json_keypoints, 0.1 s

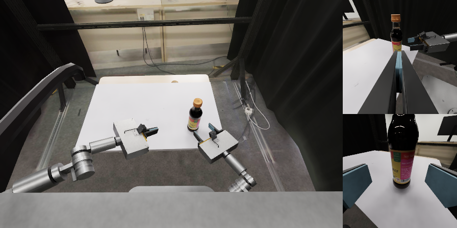R 473 -156 106, 85 50 -17, 50 -86 0, 82. L 421 70 196, 47 -82 -34, -87 -50 1, 0. Base. Camera 76 -2 797, 58 0 -81, 0 -100 0
{"right": {"points": [370.5, -215.4, 126.4, 447.1, -111.9, 106.0, 498.4, -200.1, 106.3]}, "left": {"points": [364.6, 167.9, 236.4, 412.1, 64.9, 196.0, 429.4, 74.9, 195.9]}, "base": [0.0, 0.0, 0.000]}

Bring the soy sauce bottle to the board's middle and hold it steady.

{"right": {"points": [382.0, -211.8, 122.4, 458.3, -108.2, 101.6, 509.8, -196.2, 102.0]}}
